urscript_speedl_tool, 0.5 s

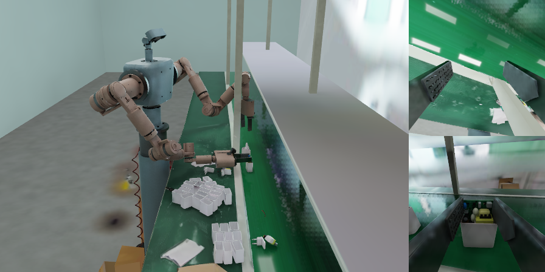R 240 799 1846, 100 -1 9, 9 1 -100, 44. L 266 743 2203, 6 100 -2, 37 -4 -93, 82. Camera 873, 0 34 94, 100 0 0

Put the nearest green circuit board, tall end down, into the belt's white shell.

speedl(in_tool([0.005, -0.005, 0.001, 0.01, 0.01, 0.00]), a=5) # right
rq_move(75) # right
speedl(in_tool([0.000, 0.000, 0.000, 0.00, 0.00, 0.00]), a=5) # left
rq_move(1) # left
